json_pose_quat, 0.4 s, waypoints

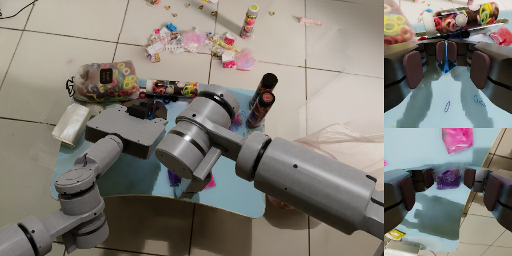R 484 -57 15, -1 10 -99, -100 -1 1, 59. L 696 14 23, 66 -25 -71, -37 -93 -1, 18. Base. Camera 276 -34 884, 37 -6 -93, -4 -100 5
{"right": {"position": [0.484, -0.057, 0.015], "rotation": [0.033, -0.709, 0.703, 0.041], "gripper": 0.059}, "left": {"position": [0.696, 0.014, 0.023], "rotation": [0.067, 0.907, -0.175, 0.377], "gripper": 0.018}, "base": [0.000, 0.000, 0.000]}

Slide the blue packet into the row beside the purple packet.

{"right": {"position": [0.485, -0.057, 0.015], "rotation": [0.033, -0.711, 0.701, 0.040]}, "left": {"position": [0.699, 0.008, 0.019], "rotation": [0.072, 0.905, -0.173, 0.381], "gripper": 0.019}}
